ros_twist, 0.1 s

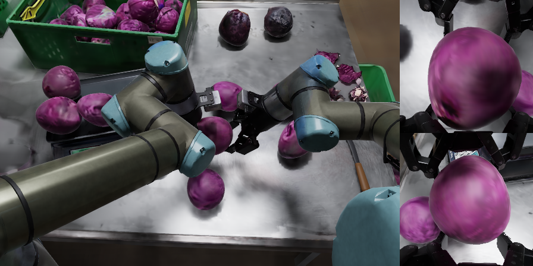R 455 -18 142, -2 58 -82, 100 2 -1, 70. L 444 71 149, 3 -16 -99, -98 -20 0, 81. Camera -6 15 859, 55 6 -83, 6 -100 -3

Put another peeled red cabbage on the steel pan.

right_twist: {linear: {x: 0.027, y: 0.051, z: 0.014}, angular: {x: 0.00, y: 0.00, z: 0.00}}
right_gripper: {position: 0.070}
left_twist: {linear: {x: 0.025, y: 0.049, z: 0.017}, angular: {x: -0.01, y: 0.02, z: 0.06}}
left_gripper: {position: 0.080}
